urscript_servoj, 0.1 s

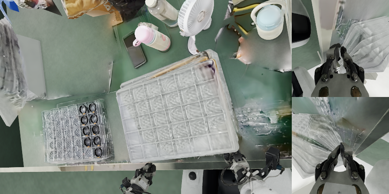R joints -118 -77 75 -131 28 57 -7, 245 -66 80, 44 48 -76, -86 -4 -52, 0. L joints 152 -97 -103 -130 -27 27 -14, 135 272 55, 63 -12 -77, 72 46 52, 0. Camera 447 -201 945, -1 49 -87, 0 -87 -49
servoj([-2.0618, -1.3513, 1.3017, -2.2874, 0.4931, 0.9967, -0.1208]) # right
rq_move(255) # right
servoj([2.6605, -1.6910, -1.7993, -2.2614, -0.4723, 0.4630, -0.2418]) # left
rq_move(255) # left

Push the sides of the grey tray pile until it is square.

servoj([-1.9491, -1.2984, 1.2625, -2.2404, 0.6316, 1.0005, -0.2339]) # right
servoj([2.5623, -1.6751, -1.8174, -2.2566, -0.4861, 0.5391, -0.2067]) # left
